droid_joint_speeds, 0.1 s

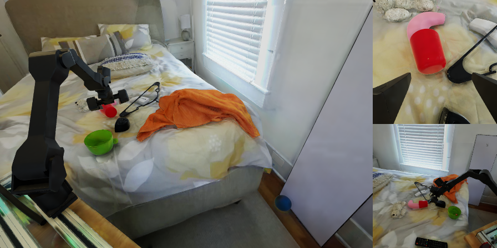R joints 37 142 93 -2 -12 -16, 382 -444 92, 55 -37 -75, -55 -84 1, 85. Camera -428 26 535, 47 -66 -58, -84 -53 -8

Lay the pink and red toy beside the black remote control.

[0.04, 0.37, 0.76, -0.35, -0.36, -0.41, 0.00]
